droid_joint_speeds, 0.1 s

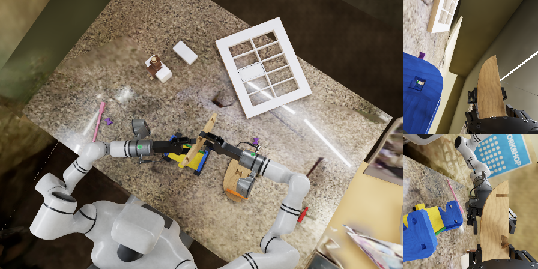R joints 46 82 -96 -56 -50 -85 28, 379 -24 234, -3 96 -28, 28 27 92, 50. L joints 4 -107 104 113 66 41 148, 339 -4 239, 50 -86 11, 29 28 92, 61. Camera 292 -54 1163, 10 5 -99, 48 -88 1

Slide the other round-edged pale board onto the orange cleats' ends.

[0.09, -0.04, 0.02, 0.30, 0.03, -0.18, -0.12, 0.87, 0.14, 0.04, -0.08, 0.04, -0.11, 0.14, 0.07, 0.00]
